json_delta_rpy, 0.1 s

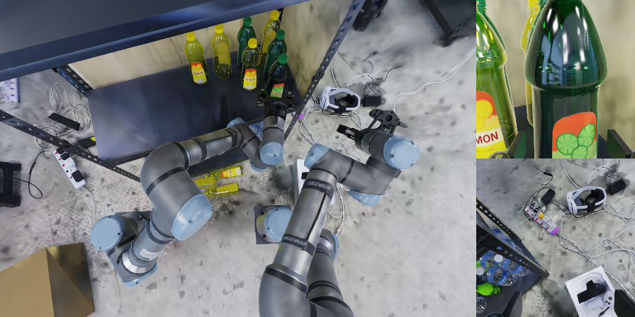R 302 -578 840, 48 -8 -87, -41 -90 -14, 87. L 515 -321 828, 96 -16 -21, -17 -99 -1, 80. Camera 3 -151 1677, 26 -1 -97, -4 -100 0

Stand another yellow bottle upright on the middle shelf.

{"left": {"position": {"x": -23.8, "y": 10.6, "z": 6.3}, "rotation": {"roll": 0.9, "pitch": 0.1, "yaw": -2.1}, "grip": 0.92}}
